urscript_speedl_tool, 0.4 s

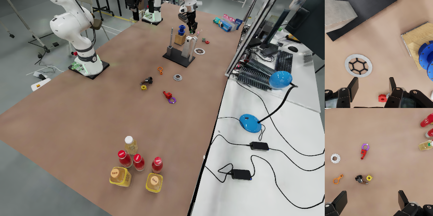R -57 236 598, 5 100 -5, -54 -1 -84, 90. L 307 593 1263, 30 95 8, -46 6 89, 58. Camera 767, 5 83 56, 100 -6 0

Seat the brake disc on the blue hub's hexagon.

speedl(in_tool([0.000, 0.000, 0.000, 0.00, 0.00, 0.00]), a=5) # right
rq_move(2) # right
speedl(in_tool([-0.037, -0.041, 0.101, -0.06, 0.19, -0.05]), a=5) # left
rq_move(94) # left
